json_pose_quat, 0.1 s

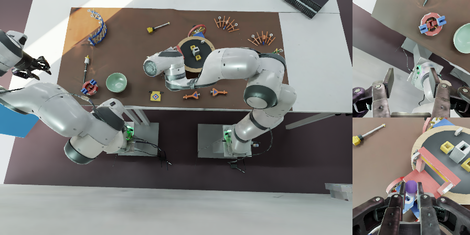R 410 70 188, 67 -18 -72, -27 -96 -1, 20. L 168 650 367, 1 -1 -100, 51 -86 1, 55. Camera -219 11 1142, 25 1 -97, 3 -100 0
{"right": {"position": [0.410, 0.070, 0.188], "rotation": [0.048, 0.919, -0.126, 0.372], "gripper": 0.020}, "left": {"position": [0.168, 0.650, 0.367], "rotation": [0.004, 0.965, 0.263, 0.004], "gripper": 0.055}}

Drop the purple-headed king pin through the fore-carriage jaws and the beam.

{"right": {"position": [0.413, 0.077, 0.172], "rotation": [0.041, 0.924, -0.125, 0.359], "gripper": 0.000}, "left": {"position": [0.168, 0.650, 0.368]}}
